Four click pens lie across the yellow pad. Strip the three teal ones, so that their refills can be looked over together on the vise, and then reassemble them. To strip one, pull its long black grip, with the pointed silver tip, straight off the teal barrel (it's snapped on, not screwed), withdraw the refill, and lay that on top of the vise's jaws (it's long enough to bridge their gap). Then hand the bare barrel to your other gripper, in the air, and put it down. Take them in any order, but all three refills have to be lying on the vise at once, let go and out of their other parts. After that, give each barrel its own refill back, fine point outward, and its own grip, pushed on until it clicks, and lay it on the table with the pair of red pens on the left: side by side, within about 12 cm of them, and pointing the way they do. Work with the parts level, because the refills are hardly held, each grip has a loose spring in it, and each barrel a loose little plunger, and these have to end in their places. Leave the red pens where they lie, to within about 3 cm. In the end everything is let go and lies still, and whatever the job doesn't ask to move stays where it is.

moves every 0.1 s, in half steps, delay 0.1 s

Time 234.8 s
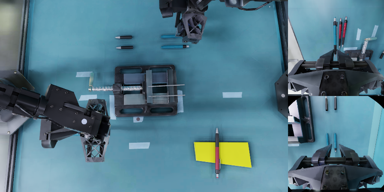C576 R521689346466594499500501600026 L463683265485599499502501600009

L478548504503502513492
L476534503503500513492
L476528503503500513492
L478526504503500513492
L476526503503500513492
L477526501503502513492
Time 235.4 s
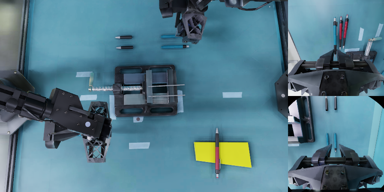C576 R521689346466594499500501600026 L462687266485599499502501600009

L480520503502500510492
L490512502502500505492
L493506501
hold
hold
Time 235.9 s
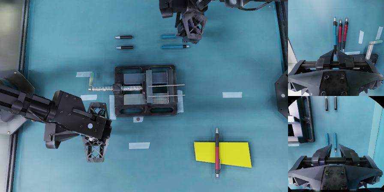C576 R521689346466594499499501600026 L460689266480598501502500600009

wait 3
L495504497
L494506495500502500492
L491508491
L493508492500504500492
L499512497
